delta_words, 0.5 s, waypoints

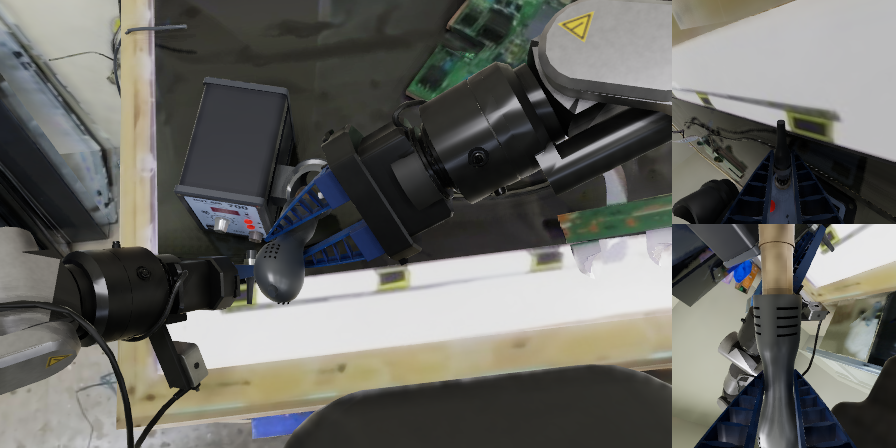R -43 491 145, -83 45 -32, 54 52 -66, 26. L -109 693 174, 57 77 28, -82 56 13, 16. Camera 720, 0 95 32, 100 0 0

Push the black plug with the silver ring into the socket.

R right 10 down 59 away 37 tipaway 0 close 26 L up 1 away 1 tipaway 0 close 16
